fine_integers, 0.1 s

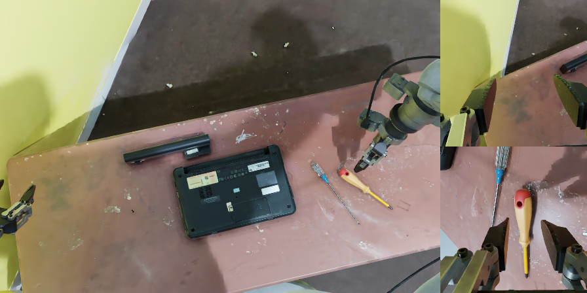R 310 -371 63, -28 35 -89, 57 -69 -45, 35. L 356 340 270, 66 -24 -71, -34 -94 0, 56. Camera 130 -7 1238, 23 -4 -97, -18 -98 0
31003,-37066,6281,-25342,-9210,2121,3496,35639,33965,27015,27464,-4732,11330,5609

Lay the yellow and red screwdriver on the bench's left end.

30609,-37122,6173,-25327,-9225,2192,3406,35657,33970,27033,27471,-4721,11326,5620
